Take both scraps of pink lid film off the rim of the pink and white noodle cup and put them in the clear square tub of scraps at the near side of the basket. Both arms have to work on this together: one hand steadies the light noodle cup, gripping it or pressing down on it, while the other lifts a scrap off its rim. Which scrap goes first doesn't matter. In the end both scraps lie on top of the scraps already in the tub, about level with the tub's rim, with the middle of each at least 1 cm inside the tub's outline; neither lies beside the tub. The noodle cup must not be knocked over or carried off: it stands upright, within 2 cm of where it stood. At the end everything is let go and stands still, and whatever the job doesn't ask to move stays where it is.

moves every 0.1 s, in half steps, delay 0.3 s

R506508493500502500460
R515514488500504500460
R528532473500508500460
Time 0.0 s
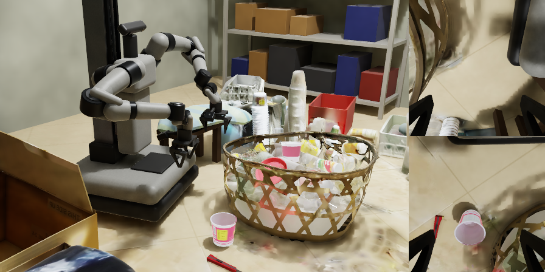C520 R480678649498600502536499593090e408607610 L512676732499600500406499533089e482589802

R539544462501512497469
R552560451501520497485e525550510
R561568446503526497500e531558514
R569570443504532494500
R569570449506534493500
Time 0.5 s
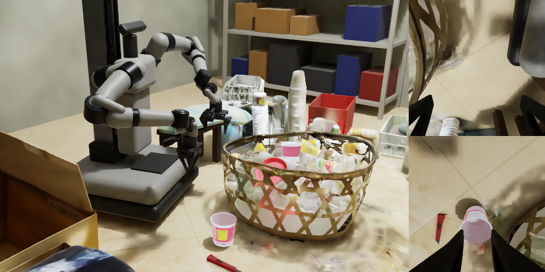C520 R488686640499600502545499590023e411615612 L512676732499600500406499533089e482589802

R565576451504534494500
R564580453504532494500
R552580466505524496500
R540578475505518496500
R528564490503508497500
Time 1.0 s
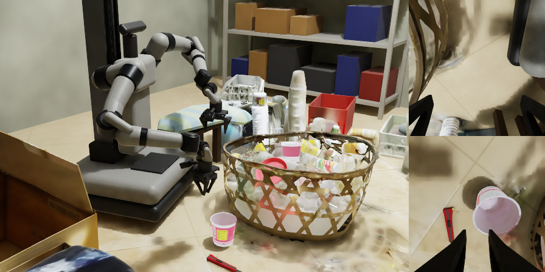C520 R503704625503600503567496574023e420629617 L512676732499600500406499533089e482589802

R519556495
R510540503
R508526504
R506510500
R502504499
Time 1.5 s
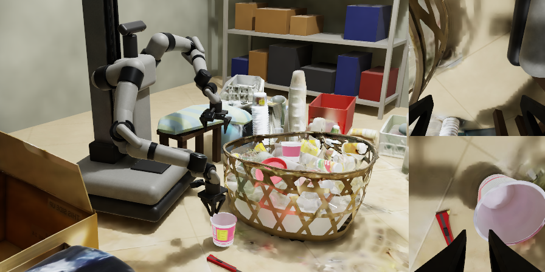C520 R508721621504600504573495569023e428638624 L512676732499600500406499533089e482589802

hold
hold
hold
hold
hold
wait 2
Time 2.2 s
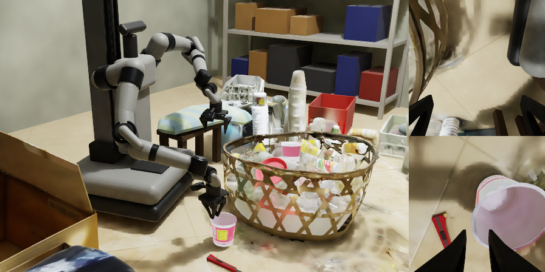C520 R509722621505600504573493568023e429640625 L512676732499600500406499533089e482589802

R503508497502502499500
R503514497
R500516500
R504512505
R504512501
R504508501
R503506501
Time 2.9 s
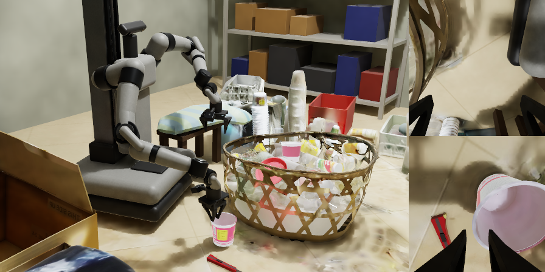C520 R510725621505600505573493568023e430641626 L512676732499600500406499533089e482589802

R503506501
R500508500
R501510502
R503508503
R503510503
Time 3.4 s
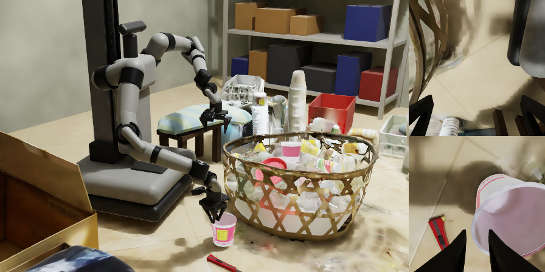C520 R510727620505600505573493568023e432641627 L512676732499600500406499533089e482589802

R503508501
R501506502
R503504501
R500508500
R501510502
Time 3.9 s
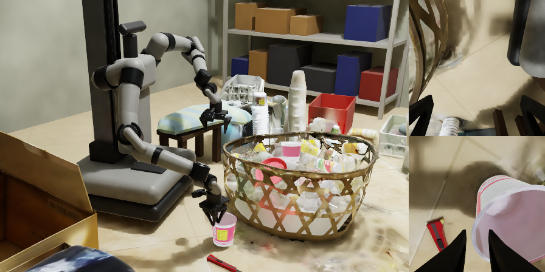C520 R510729620505600505573493568023e433642628 L512676732499600500406499533089e482589802

R501506504
R501502504
hold
hold
hold
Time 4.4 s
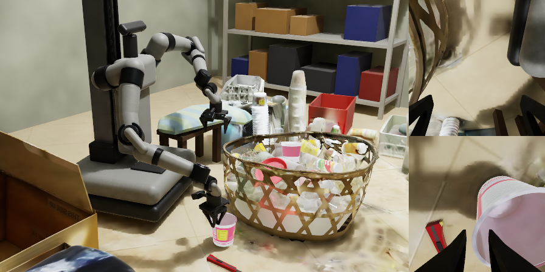C520 R510730620505600505573493568023e434642629 L512676732499600500406499533089e482589802

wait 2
R500500500500502500495
R500500500500502500495
R500500500500502500494
R499500498500500500494
R499500498500500500494
R500500500500500500495
R500500500500502500495
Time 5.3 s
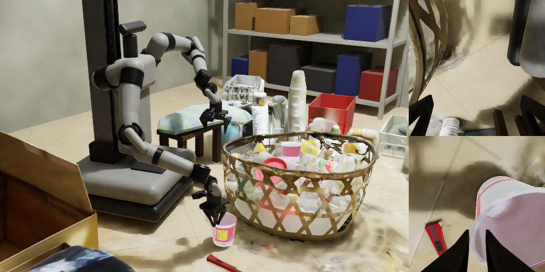C520 R510730620505600505573493568014e434642629 L512676732499600500406499533089e482589802

R500500500500500500495
hold
hold
hold
hold
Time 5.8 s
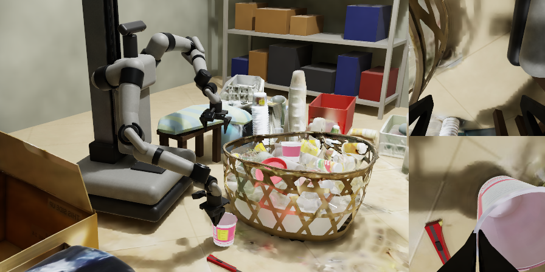C520 R510730620505600505573493568002e434642629 L512676732499600500406499533089e482589802

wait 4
R500498500
R500496500
R500494500
R501490502
R498490501500504500500
R496492501500510500500
R491498505500518500500
R488502507499524503500
R486502507499530503500
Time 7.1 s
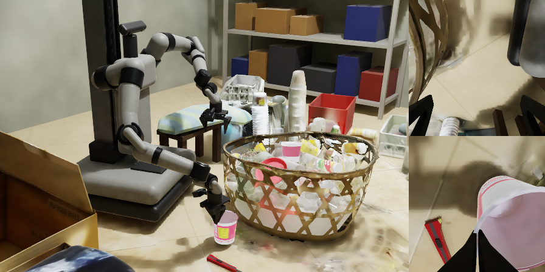C520 R511728621506600505575492565002e431643628 L512676732499600500406499533089e482589802

R486502509501534502500
R486502514501536502500
R484504514501536502500
R487504516503536501500
R488504515501536502500
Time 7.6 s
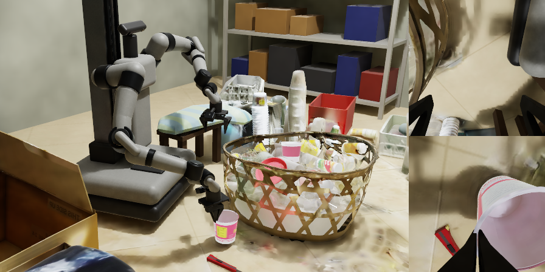C520 R509727623507600503590493543002e424646629 L512676732499600500406499533089e482589802

R491504516501536502500
R492502520502534499500
R495502510500520500500
R497502514501518502500
R498502511501524502500
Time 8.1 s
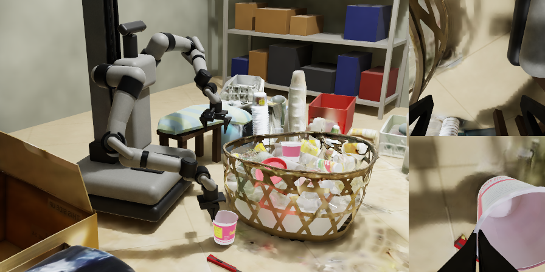C520 R507728626507600501599492512002e417652632 L512676732499600500406499533089e482589802

R502500516502522499500
R498502513500520500500
R500500511500522500500
R500498513500522500500
R500500511500514500500e501502504
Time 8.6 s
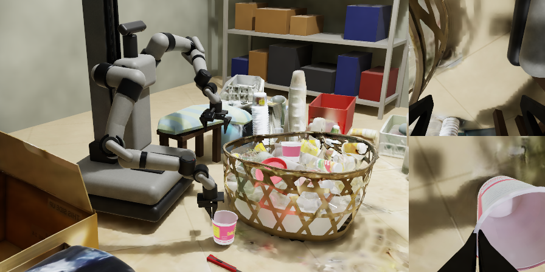C520 R507728628507600500600493494002e415655635 L512676732499600500406499533089e482589802

R500500511500514500500e503500501
R503500509500520500500
R506498511502522499500
R505498515502514499500
R502502516503514501500
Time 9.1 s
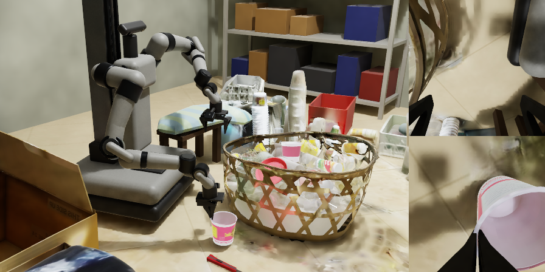C520 R507728629507600498597493476002e414657638 L512676732499600500406499533089e482589802

R500502513501518502500
R502502512500516500500e507500502
R500504513500512500500e506496498
R503502508500510500500
R504498501
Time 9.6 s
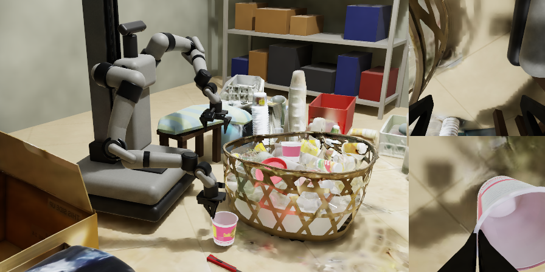C520 R508728631506600498592493462002e416659641 L512676732499600500406499533089e482589802

R504498499
hold
hold
R500502500
hold
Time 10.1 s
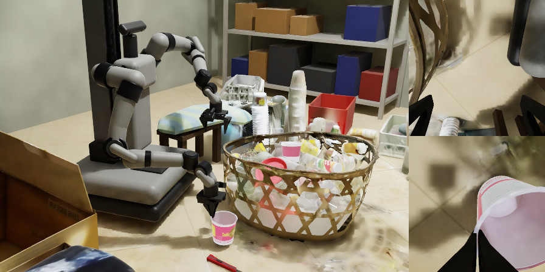C520 R508729633506600498591494459002e416659641 L512676732499600500406499533089e482589802

R502502499
hold
R500502500
R500502500
R500504500e502490489
R500506500e502490487
R500500500
R500500500
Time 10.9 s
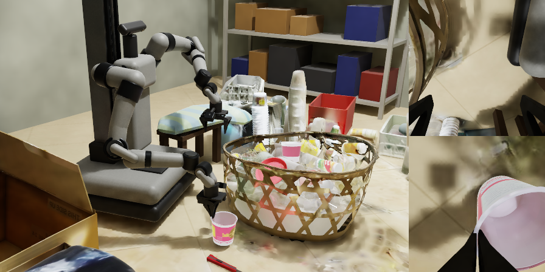C520 R508729632507600497590493458002e417659641 L512676732499600500406499533089e482589802

hold
hold
R499502503500500500523
R499502503500500500523
R499502503500500500516
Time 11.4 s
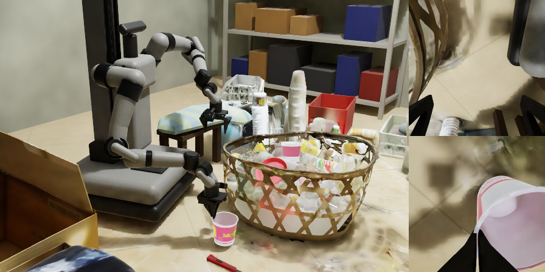C520 R509729632507600497590493458002e417658640 L512676732499600500406499533089e482589802

hold
hold
hold
hold
hold
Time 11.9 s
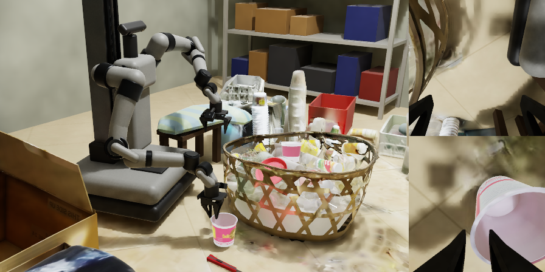C520 R509729633507600497590493458024e417657639 L512676732499600500406499533089e482589802

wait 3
R494500496500490500500
R491500493500478500500
R490500484500466500500
R494498483500462500500
R497496475500462500500
R500494472497464499500
R501494480497476499500
R503496484500478500500
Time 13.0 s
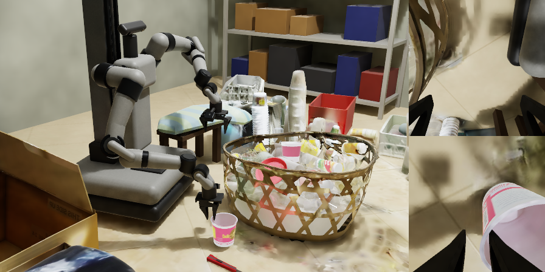C520 R506731631506600500599494488024e415653634 L512676732499600500406499533089e482589802

R503498486502476499500
R502496482499474498500
R505496483497476499500
R505496485500478500500
R505496485500480500500
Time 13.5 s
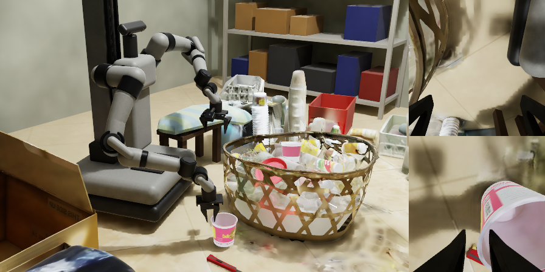C520 R506731628507600502600493507024e417649630 L512676732499600500406499533089e482589802

R506496487499480498500
R506496487499480498500
R506496487498480501500
R506496487498478501500
R507496491499478498500
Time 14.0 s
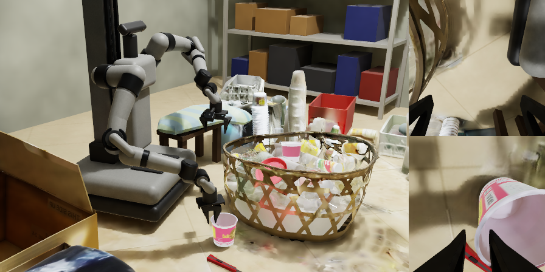C520 R507730625507600503597492524024e419646628 L512676732499600500406499533089e482589802

R510496492499478498500
R509498495499478498500
R509498495499482498500
R508496497500490500500
R506498500
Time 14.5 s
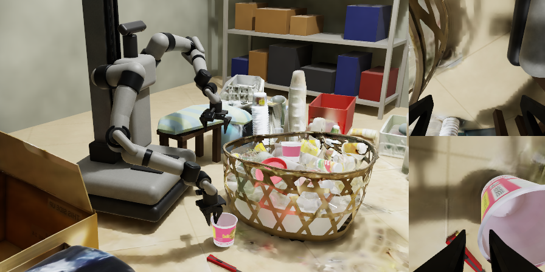C520 R507730622506600504590493542024e423644626 L512676732499600500406499533089e482589802

R503498503
R501500504
hold
hold
R500500506
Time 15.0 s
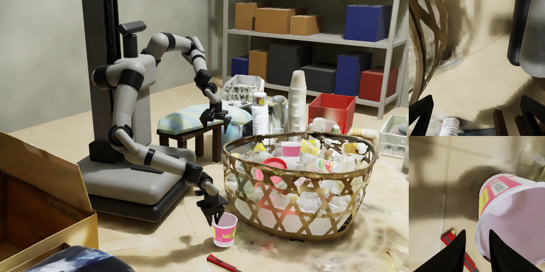C520 R508730621506600504589493544024e425643626 L512676732499600500406499533089e482589802

R499502509
R498502505498498501495
R501500502498498501495
R500500500500500500494
R500500500500502500494
R500500500500502500494
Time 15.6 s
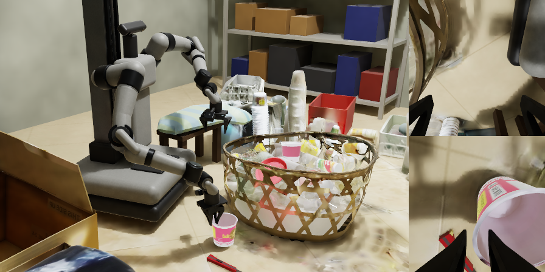C520 R508730622506600504589493545019e425643626 L512676732499600500406499533089e482589802

R497500499500500500495
R500500500500500500495
R500500500500500500495
R500500500500500500495
hold
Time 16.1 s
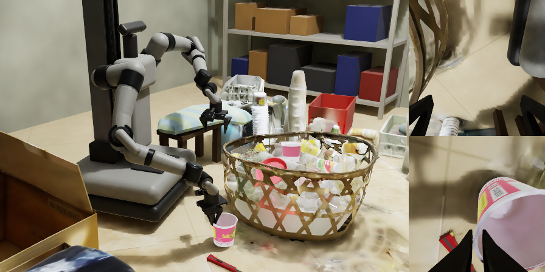C520 R508730623506600504589493545006e425643627 L512676732499600500406499533089e482589802

hold
hold
R500500500500500500507
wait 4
R500498500
R500496500
R500492500
R499490498
R499492498500506500500
R498494501500510500500
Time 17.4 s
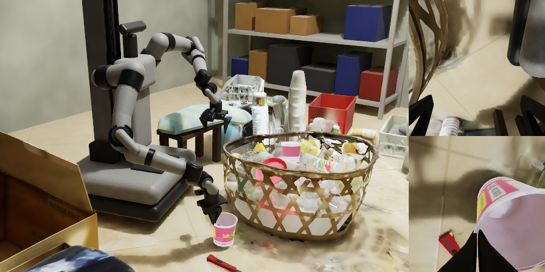C520 R508729623506600504589493546001e424643626 L512676732499600500406499533089e482589802

R496496508500518500500
R495496508500524500500
R491500512500530500500
R490502512501532502500
R492502514501536502500
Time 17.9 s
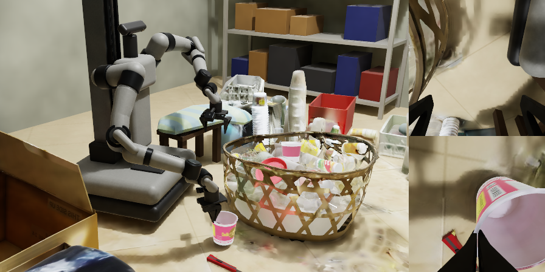C520 R508728625507600503593493536001e422644627 L512676732499600500406499533089e482589802

R496500512500534500500
R497498510502520499500
R499500509502520499500
R503498508500526500500
R504498511500522500500
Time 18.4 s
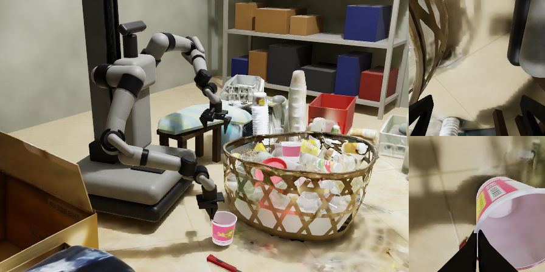C520 R506729628506600501599494511001e417648629 L512676732499600500406499533089e482589802

R502498512499520498500
R501498508499520498500
R502500512500522500500
R503500508500516500500
R505498509500514500500
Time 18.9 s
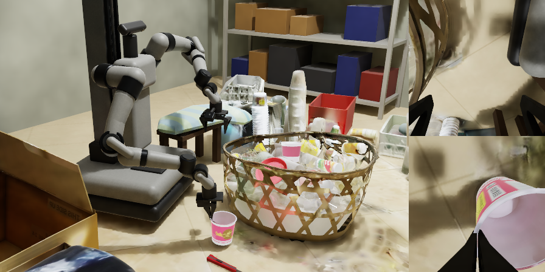C520 R506728630507600500599493491001e415651631 L512676732499600500406499533089e482589802

R503498509500518500500
R505498509499522498500
R505500509501516497500
R503502509502514499500
R503502509500518500500
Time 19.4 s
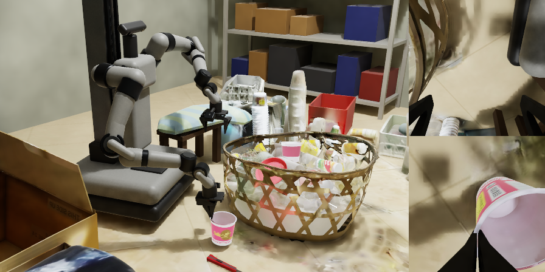C520 R507728631507600498596493474001e415654634 L512676732499600500406499533089e482589802

R505498507500516500500
R504500511500512500500
R505502507499512498500
R504502505499506498500e506496498
Re504494494
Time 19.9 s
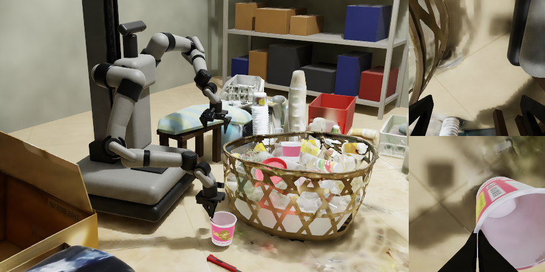C520 R507729632506600498592493462001e416656637 L512676732499600500406499533089e482589802

R503496497
R504498492
R502498493
R502498495
R501498497
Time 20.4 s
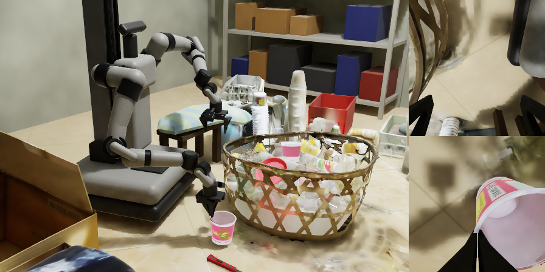C520 R507729635506600498592494460001e416657638 L512676732499600500406499533089e482589802

hold
hold
R500502500
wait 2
R500504500
R500504500
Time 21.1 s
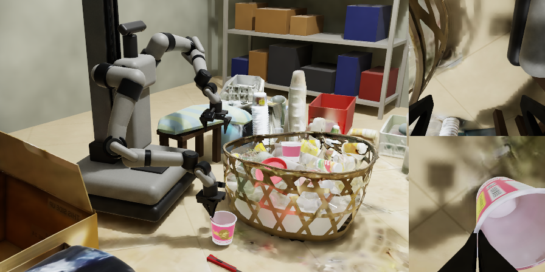C520 R507729634507600498591493460001e416656638 L512676732499600500406499533089e482589802

R501504502
R500500500
hold
hold
hold
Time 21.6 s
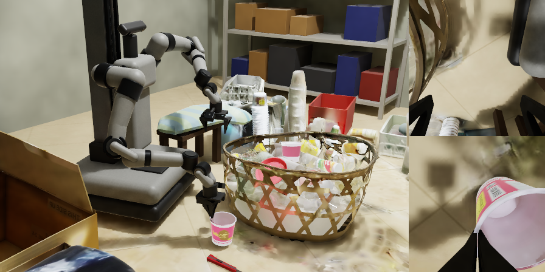C520 R507730634506600497591493460001e417656638 L512676732499600500406499533089e482589802

R501500504500500500524
R501500502500500500524
R500500500500500500515
hold
hold
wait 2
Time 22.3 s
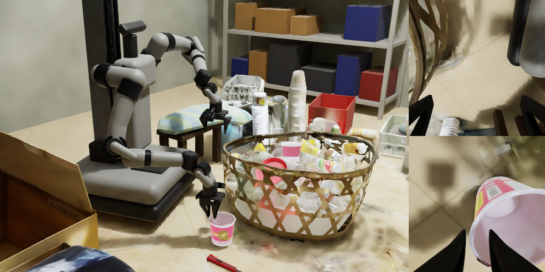C520 R507730634506600497591493460024e416656638 L512676732499600500406499533089e482589802

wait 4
R500494500 L493500488497500499460
R500490500 L487498477497500499460
R501478502500500500509 L470496453492502496460
R500468500500502500509 L458494432489504493460e526514471
R499466498504514499506 L442494411482508492460e534526464
R499468496507526495500 L443488395478508487475
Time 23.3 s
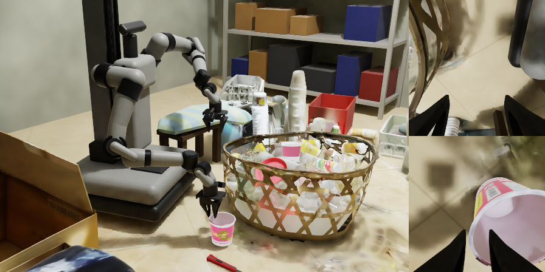C520 R507728634507600498591493460028e416656637 L511675729502600498405503532040e484591800

R499472492511538494500e496500499 L445488386470510483495
R495480498515544495500e496502501 L435498385469510486500
R495482487514548493500 L449506389469510484500
R499484481513548489500 L454516385467512485500
R497496486514546491500 L477532389465512481500e512572446
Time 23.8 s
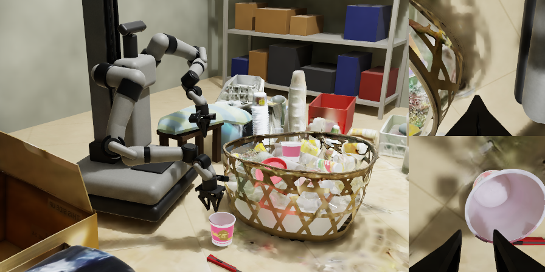C520 R507720632510599503575494435033e415657638 L497673701515595475410524536000e492605790

R493506492514542493500 L491546393465510481500e507560449
R497508491512538493500 L510554400465510479500
R498510490511534494500e504516524 L522558403463512480500
R501516496509528495500 L529572415465512481500
R496522495507526495500 L534572419465510481500
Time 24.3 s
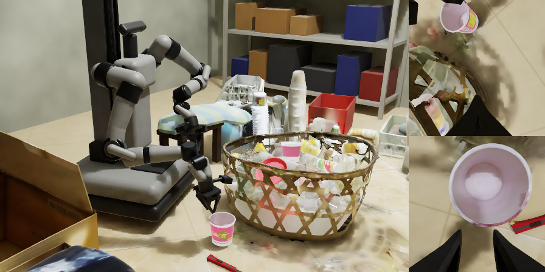C520 R506719626519598506548496412033e415661643 L495681677527581448419548533000e494620779

R496526501506516498500 L534572419465510481500
R497526503504510501500 L537568416465510481500
R499520503 L537570416469508484500e457590447
R500514500 L532574418471508485500e447594436
R501508502 L519576429478506491500
